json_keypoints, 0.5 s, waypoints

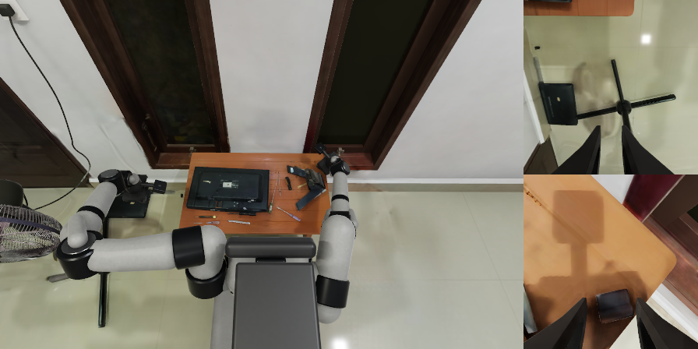R 629 -276 21, 50 29 -82, 66 -73 15, 40. L 322 463 223, 1 0 -100, -100 0 -1, 17. Camera -192 20 1191, 54 0 -84, 1 -100 1
{"right": {"points": [569.2, -310.4, 118.4, 609.6, -254.0, 16.1, 649.2, -297.6, 25.0]}, "left": {"points": [321.1, 462.4, 343.5, 303.2, 462.9, 223.4, 340.3, 463.0, 223.6]}}

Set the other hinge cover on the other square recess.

{"right": {"points": [570.3, -311.8, 113.7, 611.1, -254.9, 11.6, 651.7, -299.6, 21.2]}, "left": {"points": [321.0, 462.3, 343.5, 303.0, 462.9, 223.4, 340.6, 463.1, 223.6]}}
